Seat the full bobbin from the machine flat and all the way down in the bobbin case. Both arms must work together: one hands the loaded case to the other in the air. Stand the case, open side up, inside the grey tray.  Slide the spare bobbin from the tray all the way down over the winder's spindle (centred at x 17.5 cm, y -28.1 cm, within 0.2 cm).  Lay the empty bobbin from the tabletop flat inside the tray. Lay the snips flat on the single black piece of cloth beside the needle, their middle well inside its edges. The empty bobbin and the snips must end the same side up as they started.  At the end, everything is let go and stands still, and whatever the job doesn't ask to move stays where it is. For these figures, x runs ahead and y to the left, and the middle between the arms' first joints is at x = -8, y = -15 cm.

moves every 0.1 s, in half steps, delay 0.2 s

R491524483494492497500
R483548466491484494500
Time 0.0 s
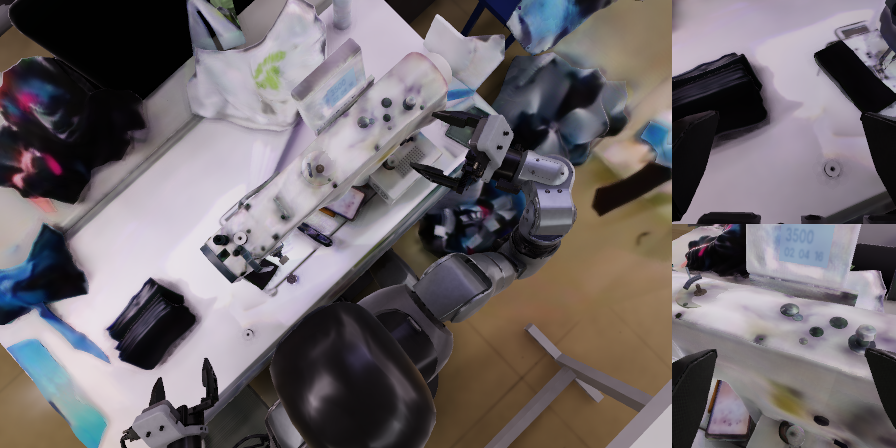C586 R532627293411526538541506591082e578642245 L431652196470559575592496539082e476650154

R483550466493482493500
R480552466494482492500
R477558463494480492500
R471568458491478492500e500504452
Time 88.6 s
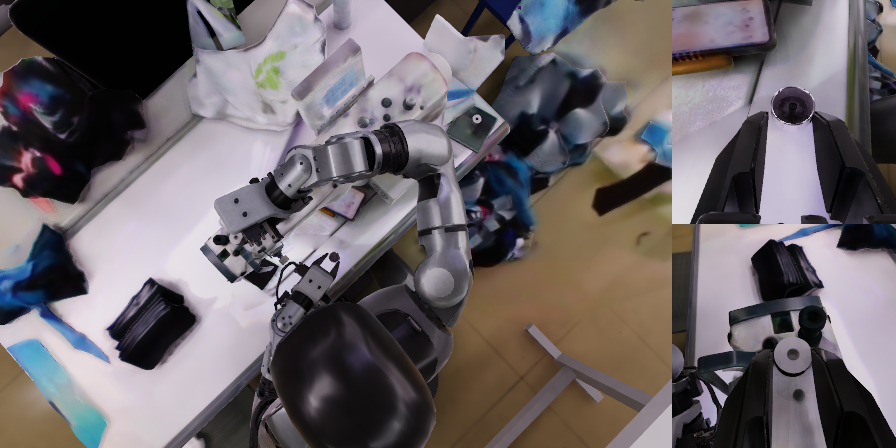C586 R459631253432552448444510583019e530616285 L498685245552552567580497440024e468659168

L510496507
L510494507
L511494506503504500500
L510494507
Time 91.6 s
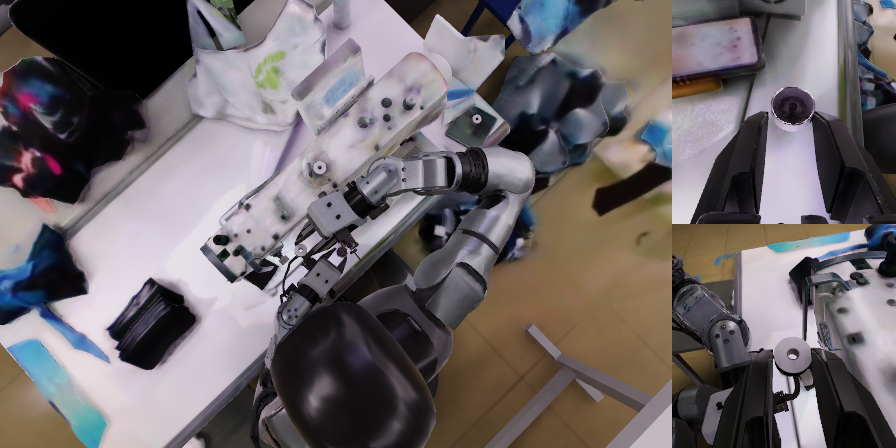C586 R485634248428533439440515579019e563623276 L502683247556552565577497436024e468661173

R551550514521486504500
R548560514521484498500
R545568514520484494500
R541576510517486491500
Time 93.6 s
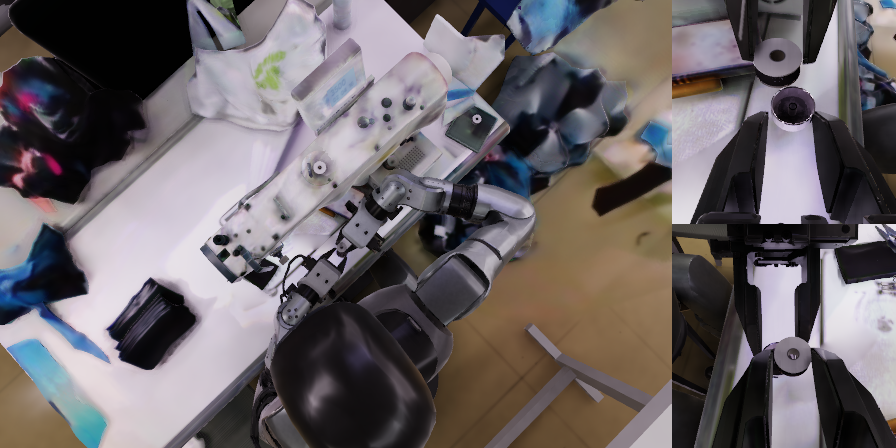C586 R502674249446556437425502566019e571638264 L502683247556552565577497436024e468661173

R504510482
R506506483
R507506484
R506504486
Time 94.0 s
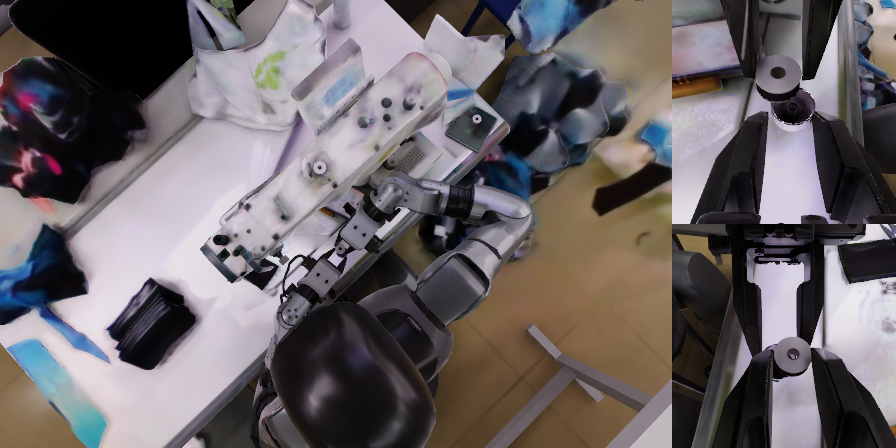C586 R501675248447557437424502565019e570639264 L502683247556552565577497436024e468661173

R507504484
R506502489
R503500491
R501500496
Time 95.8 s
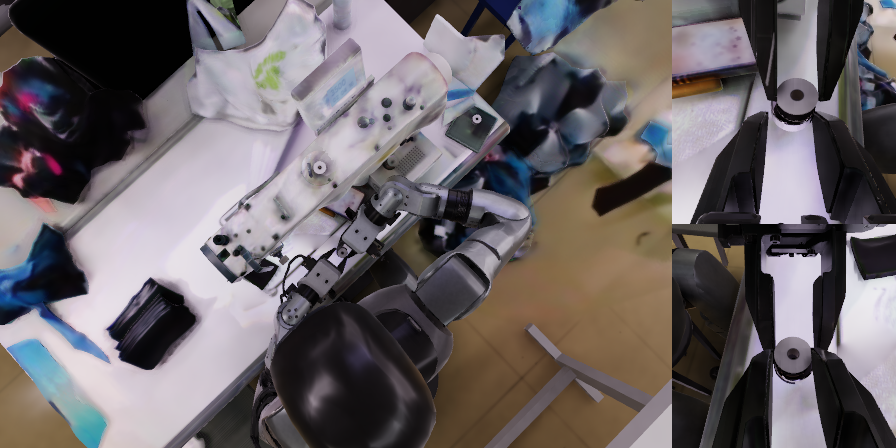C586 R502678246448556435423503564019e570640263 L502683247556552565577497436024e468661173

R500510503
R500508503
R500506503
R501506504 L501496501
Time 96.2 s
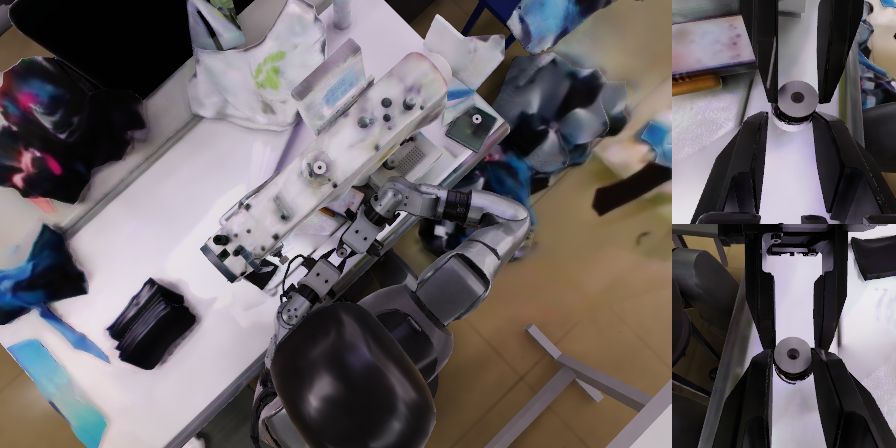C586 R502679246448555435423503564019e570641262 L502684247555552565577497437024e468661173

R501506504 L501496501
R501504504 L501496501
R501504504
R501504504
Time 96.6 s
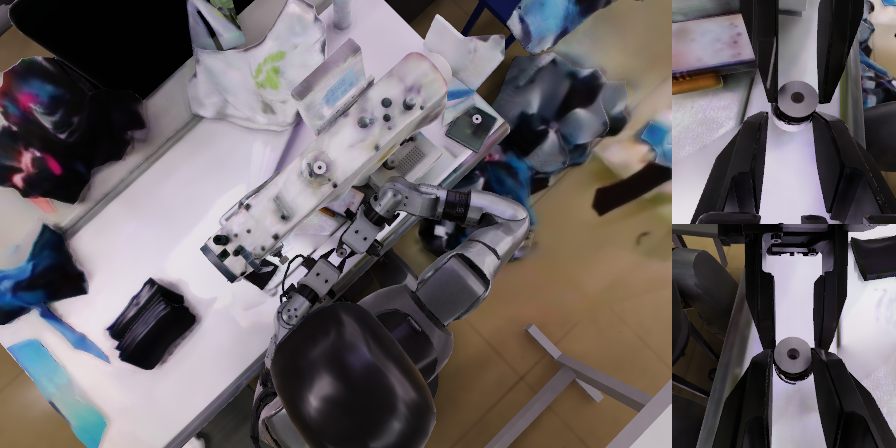C586 R502679246448555435423503564019e570641262 L502684247555553565577497437024e468661173

R501504504
R503504503
R503504503
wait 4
R500494500
R499488501
R499490501
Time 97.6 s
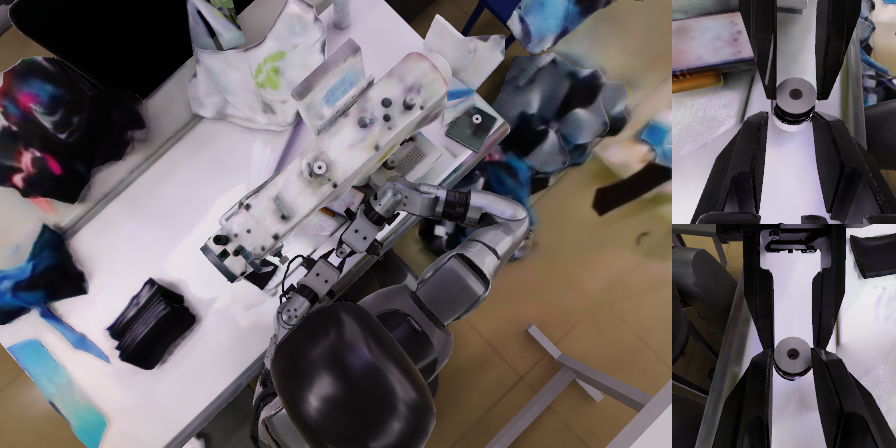C586 R502679246448556435423503564019e570641263 L501684247555553565577497437024e468661173

R499494499
R496498499
R497500497
R496500496
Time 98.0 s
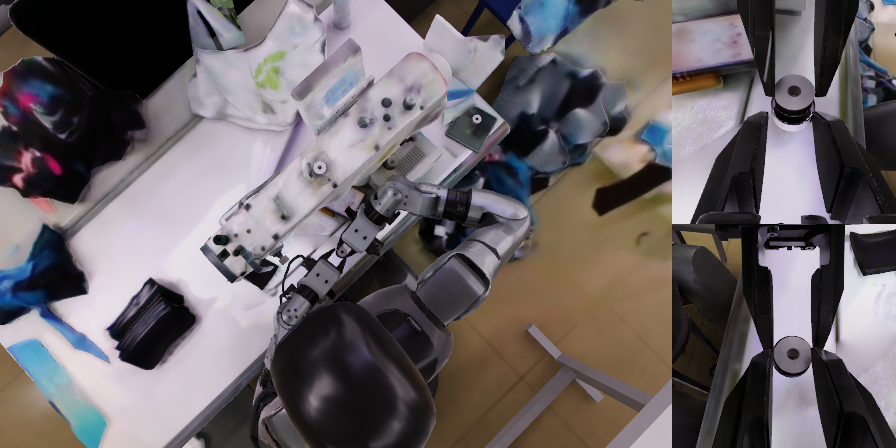C586 R502679247448557436424503564019e570641263 L502684247555553565577497436024e468661173

R496500496
R499498496
R500498497
R500498500
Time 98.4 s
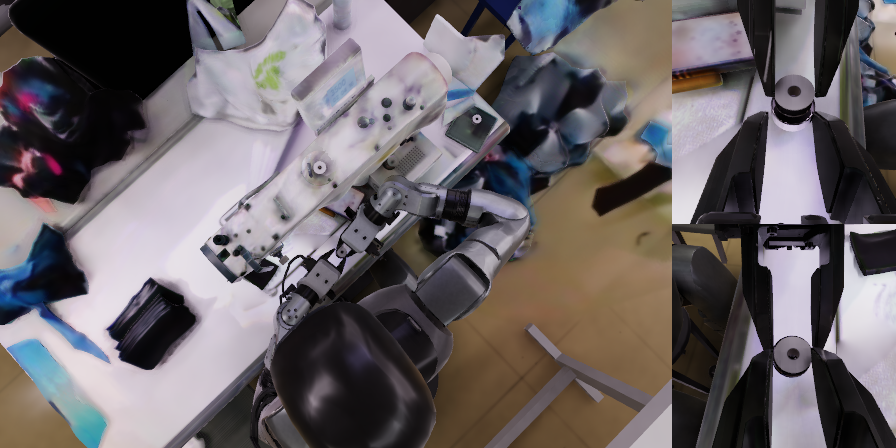C586 R502679246448557436424503564019e570641263 L501684247555553565577497437024e468661173

hold
R497498500
R494500500
R496502499
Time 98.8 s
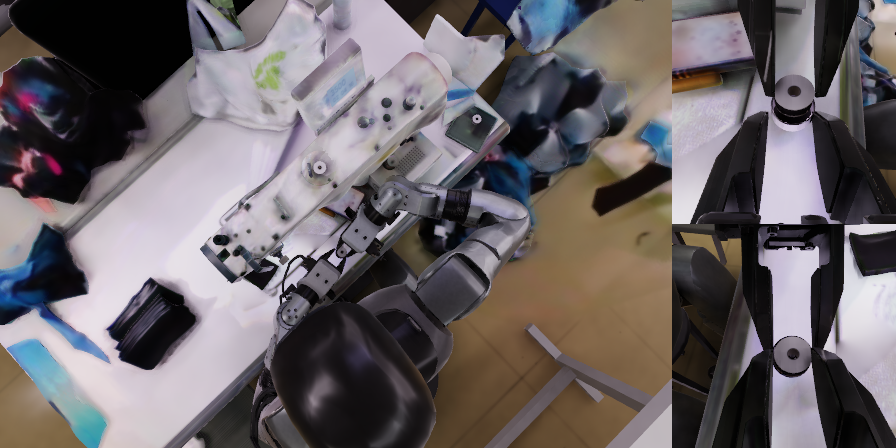C586 R502679246448556436424503564019e570641263 L501684247555553565577497437024e468661173

R499504499
R500502497
hold
hold
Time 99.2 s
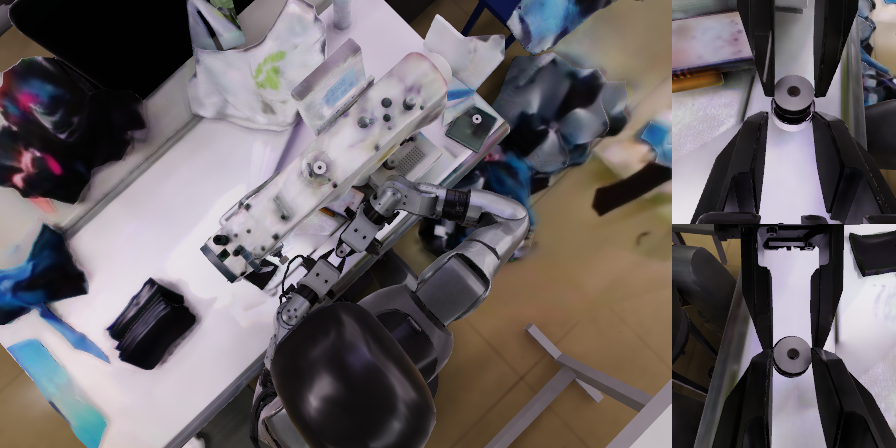C586 R502679247448556435423503564019e570641263 L501684247555553565578497437024e468661173

hold
R499494496
R499488496
R499490496
R497494497
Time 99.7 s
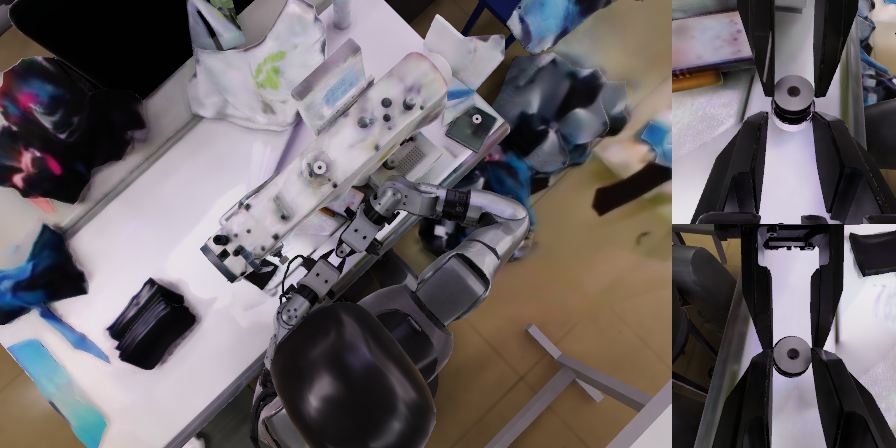C586 R502679246448556436423503564019e570641263 L501684247555553565577497437024e468661173

R496498496
R497500497
R496500496
R494498494
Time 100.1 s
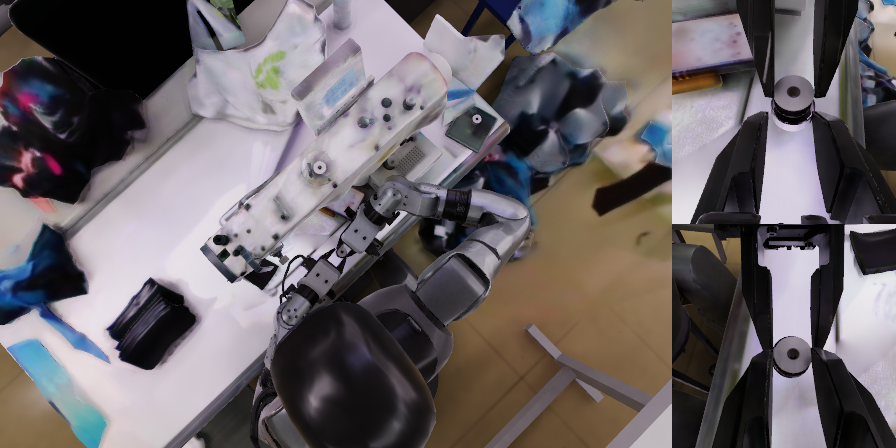C586 R502679246448557436424503564019e570641263 L502684247555553565577497437024e468661173

R497498494
R501498496
R501498499
R501498501
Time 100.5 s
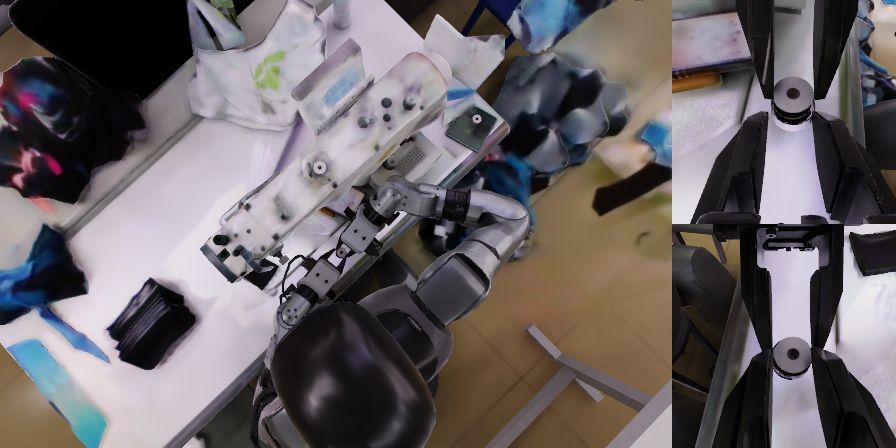C586 R502679246448556436424503565019e570641263 L502684247555553565577497437024e468661173

R499500501
R496500501
R496502499
R500504497
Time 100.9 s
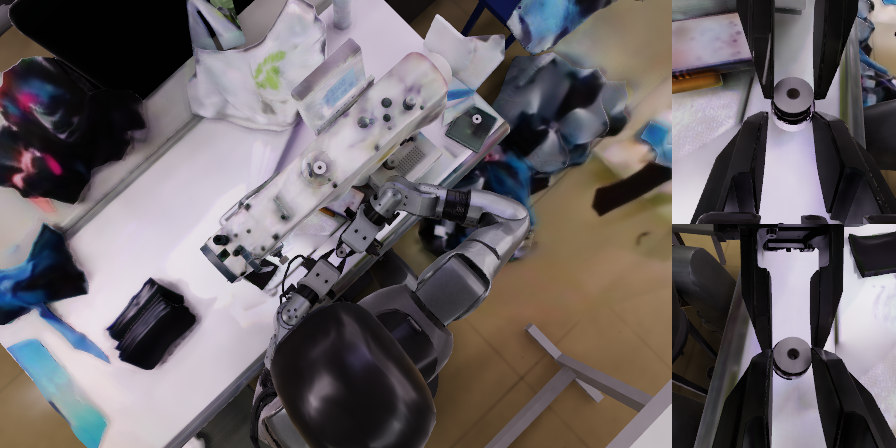C586 R502679246448556436423503564019e570641263 L502684247555553565577497437024e468661173

R500504497
hold
hold
hold
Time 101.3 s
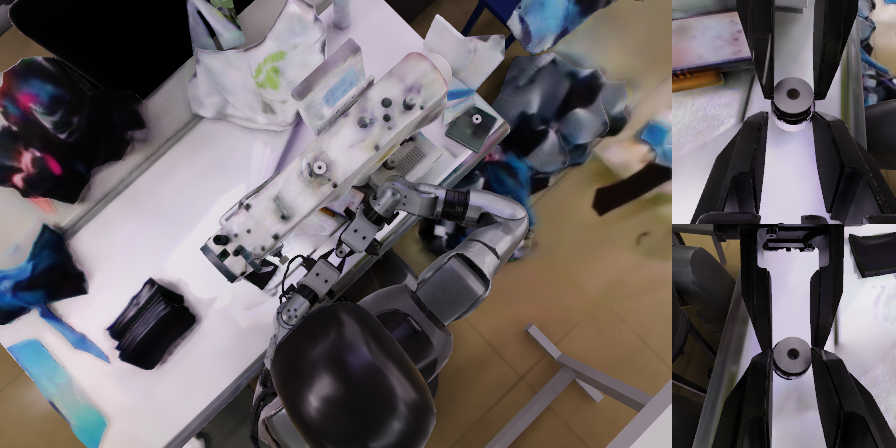C586 R502680246448556435423503564019e569641263 L501684247555553565578497437024e468661173

hold
R500494497
R500488497
R500490497
R500496497
R499500496
R499502496
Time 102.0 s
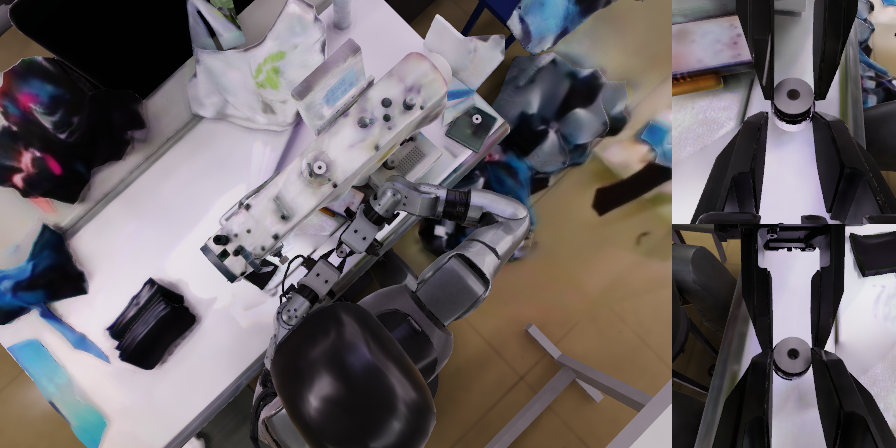C586 R502679246448557436423503564019e570641263 L502684247555552565577498436024e468661173

R497502494
R497502494
R500500494
R501498496
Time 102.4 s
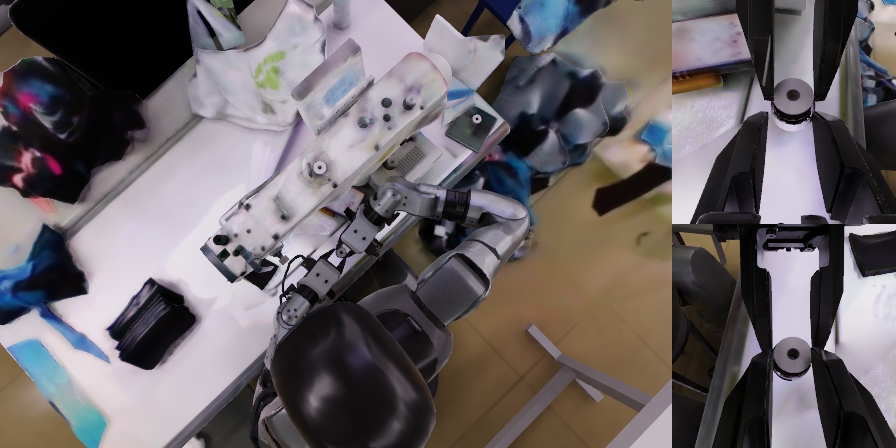C586 R502679246448557436424503565019e570641263 L502684247555553565577497436024e468661173

R501498499
R500498503
R499498501
R496498501
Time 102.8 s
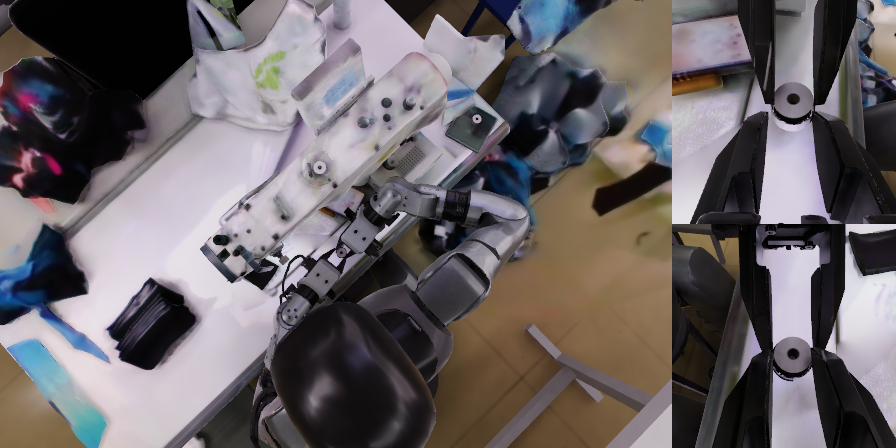C586 R502680246448556436424503565019e570641263 L502683247555553565577497436024e468661173

R496500499
R499502496
R500502497
hold
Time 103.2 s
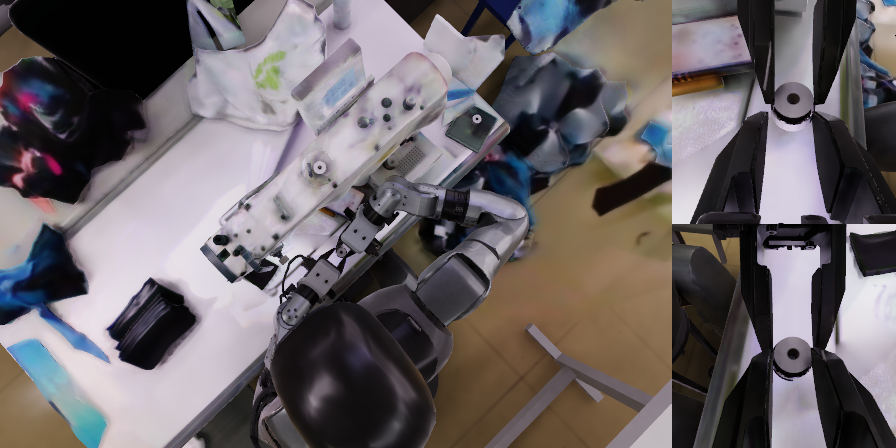C586 R502680246448556436423503564019e569641263 L502684247555553565577498437024e468661173

hold
hold
R500500497500500497518
R500500497501500499518
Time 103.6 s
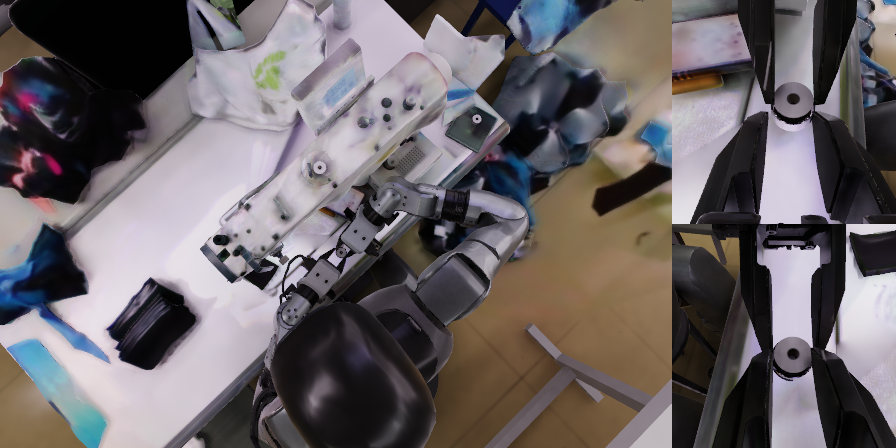C586 R502680246448556436424503564019e570641263 L502684247555553565577497437024e468661173

R499500499500500500512
R496498504 L504498499
R497498503 L504498499
R497498503 L504498499
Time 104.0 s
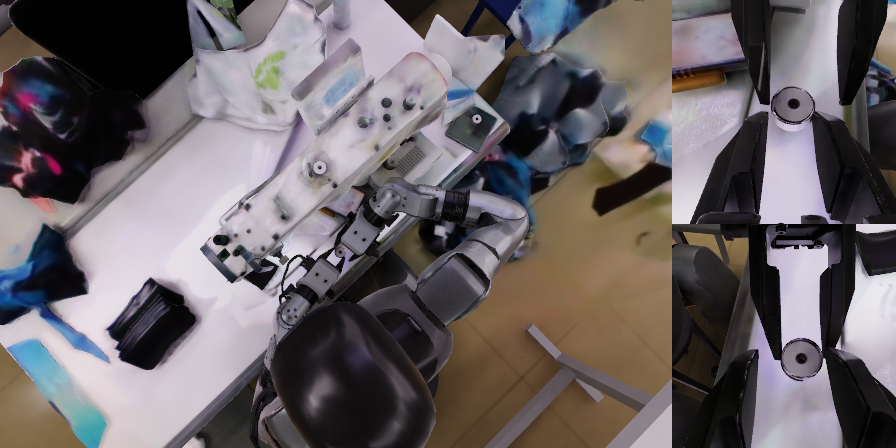C586 R502680245449556435423504564035e570641263 L501684247554553565578498437024e468661173

R497498503 L504500499
R497496503
R497494503
R497496503
R499496501
R499496501
R497498503
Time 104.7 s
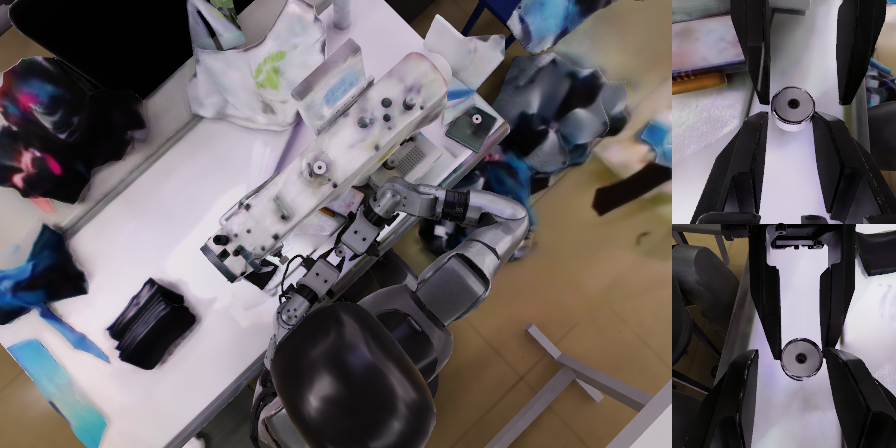C586 R502680246449556435423504564035e570641263 L501684247554553565578498437024e468661173

R499494493 L492508500
R500494492 L490508499497496503500
R500496492 L493508499
R500496492 L493506499
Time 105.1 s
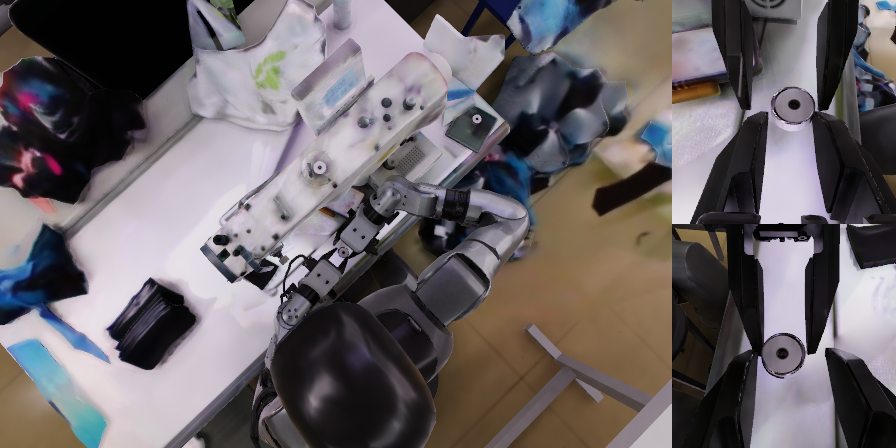C586 R502680247448558437425504566036e570641263 L503682247557551565576497435024e468661173

R500498494 L494506500
R501498496 L496504499
L497504500
L497504500
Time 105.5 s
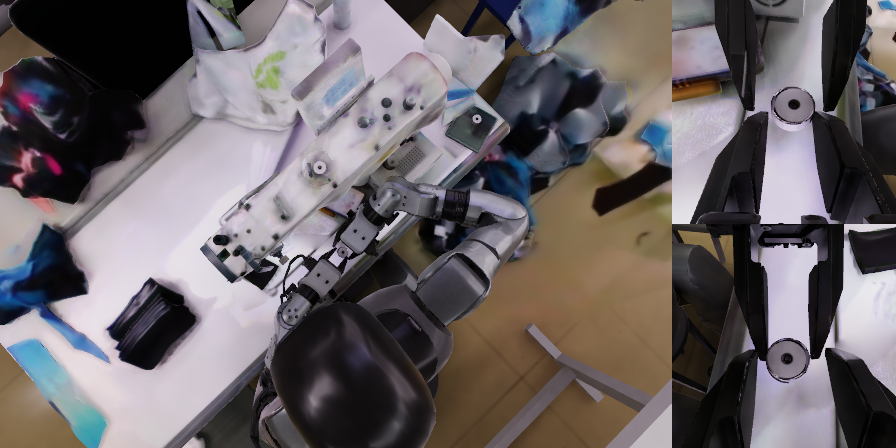C586 R502680246448557436424503565036e570641263 L502683247556551565577497436024e468661173

L497504500
hold
hold
R504498504493502504500
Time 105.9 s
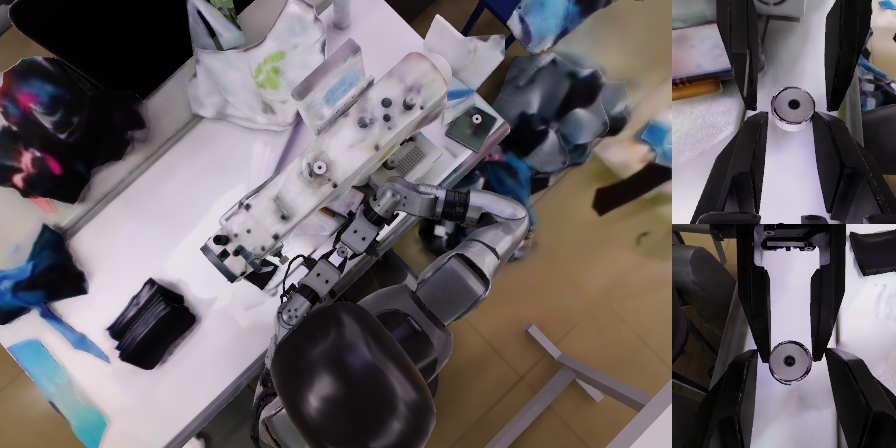C586 R502680246448556436424503565036e570641263 L502683247556551565577497436024e468661173

R509498506487502510500
R510498510485502513500
R503502508492500509500
R500508506
R499508504
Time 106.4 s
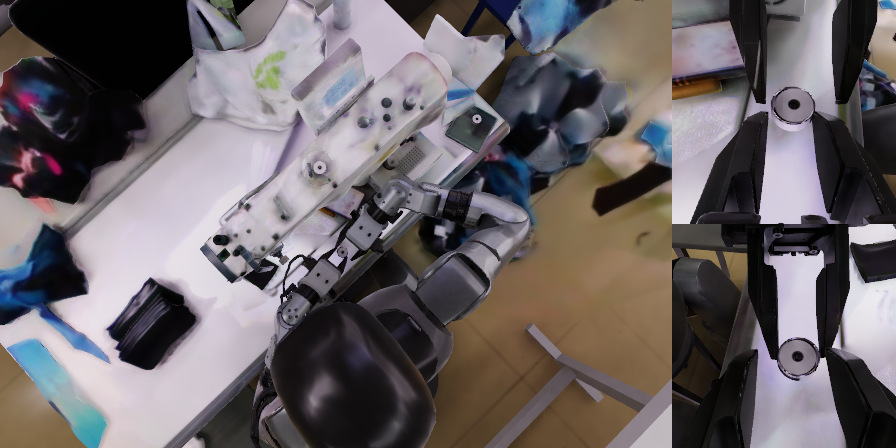C586 R503679246446549432424504564036e570642261 L502683247556551565577497436024e468661173

R501510501
R499510501
R499508501
R500504503
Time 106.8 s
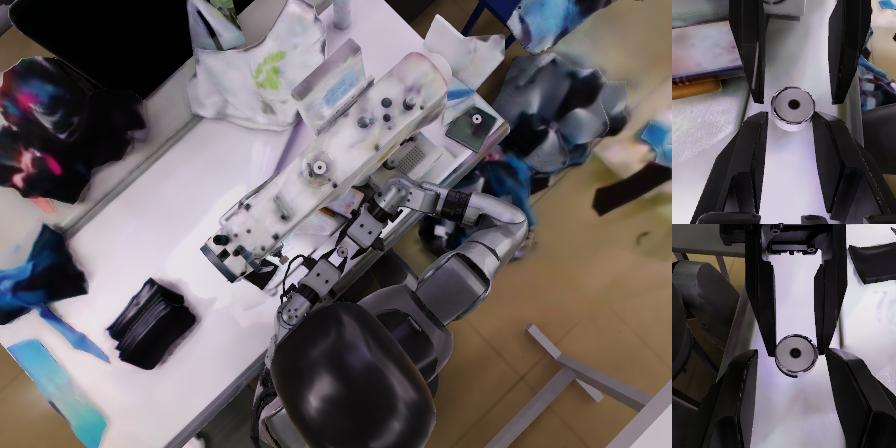C586 R503680246445547431424504564036e570643261 L502683247556551565577497436024e468661173

R500504503
R500504503
R500504503
R500504503
hold
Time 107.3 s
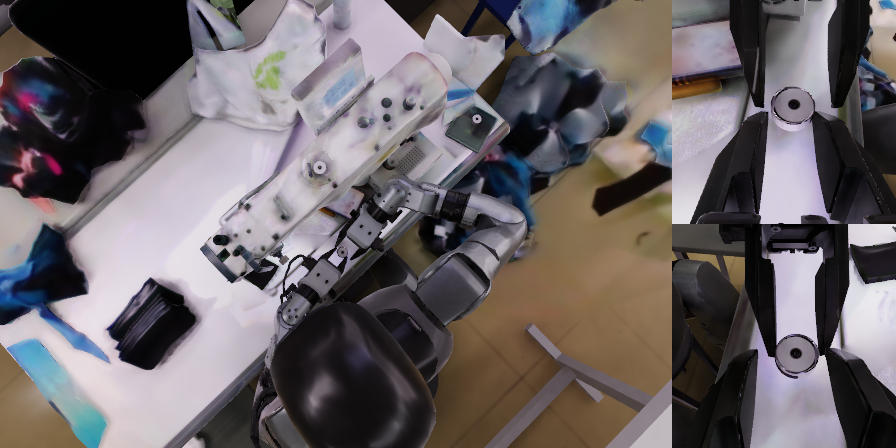C586 R503681246445548431423504564036e570643261 L502683247556551565577497436024e468661173

hold
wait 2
R500500500500502500494
R500500500500502500494
R500498500500500500488
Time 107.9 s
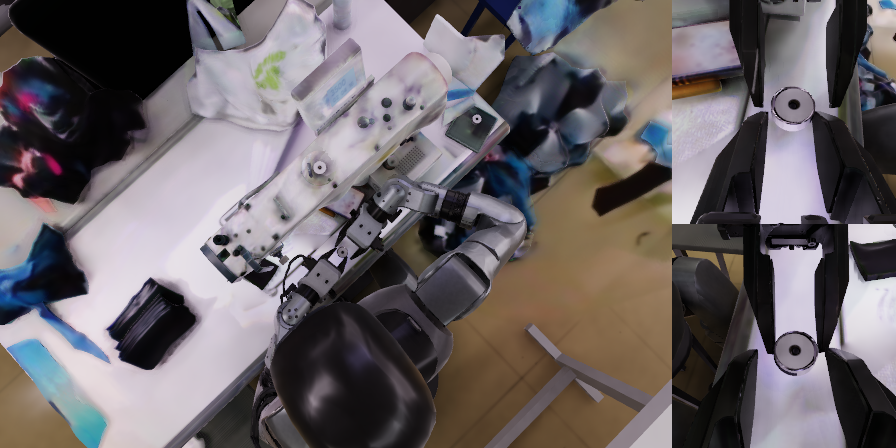C586 R503681246445548432423504564035e570643261 L502683247556551565577497436024e468661173

R500498500500500503488
R500498500500500503488
R501498499500500503488
R500498500500498500494
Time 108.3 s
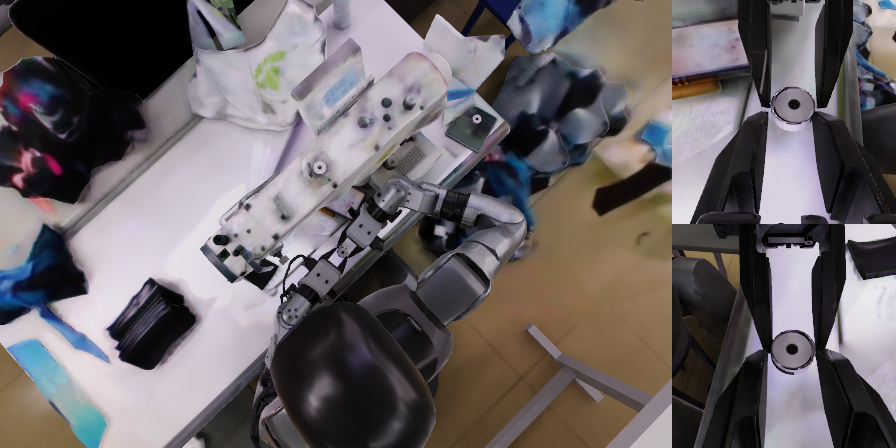C586 R503681247444548432424504565025e570643261 L502683247556551565577497436024e468661173

R500498500500498500494
R501500499500500500494
R501500499500500500504
hold
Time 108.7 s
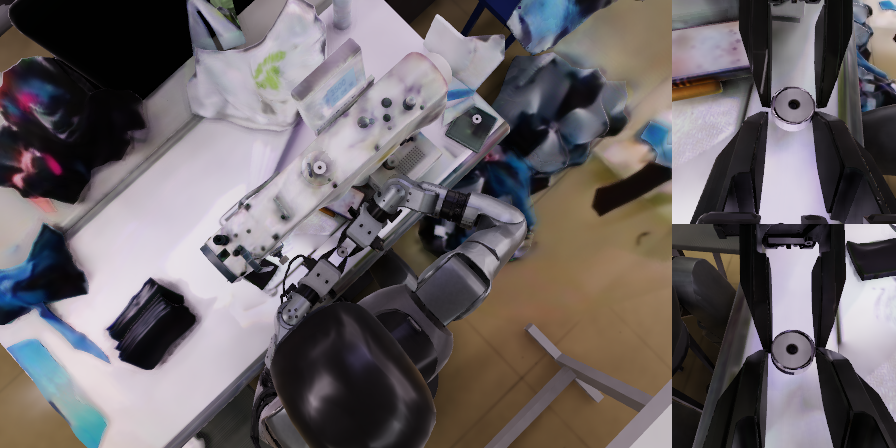C586 R503681247444548432424503565025e570643261 L502683247556551565577498436024e468661173

hold
hold
L500500500499500501522
L499500499499500501522
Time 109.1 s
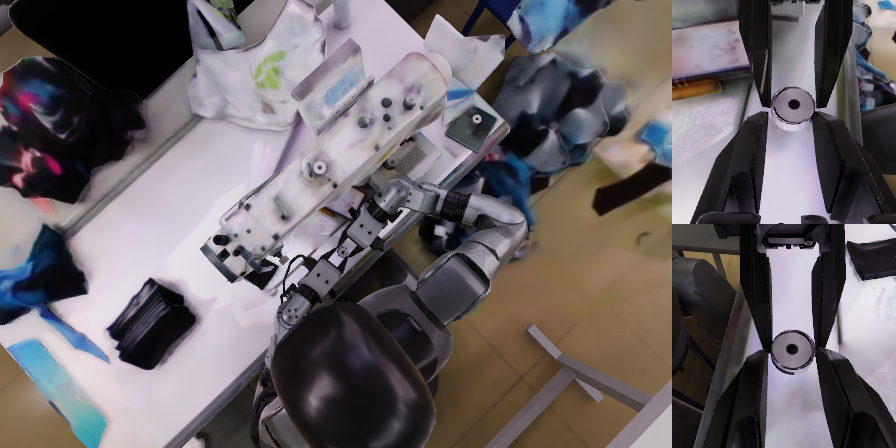C586 R503681247444548432424504565025e570643261 L502683247556551565577497436024e468661173

L503496500500502500514
L504492501
L503496500
L503498500
